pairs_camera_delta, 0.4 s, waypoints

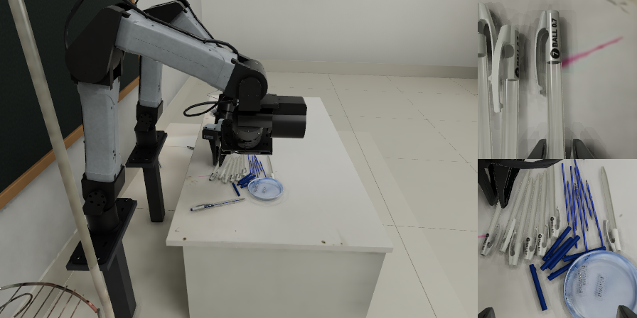R 17 -27 775, 0 24 97, 100 2 0, 60. L -60 7 983, -16 99 -6, -97 -15 20, 13. Camera 519, 1 -86 -50

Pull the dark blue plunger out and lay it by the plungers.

R: position x=+0 y=-1 z=+0 rotation rx=+0.0 ry=-0.1 rz=-0.2 grip=+1 | L: position x=+2 y=-12 z=-5 rotation rx=+0.5 ry=+0.2 rz=-0.7 grip=+3
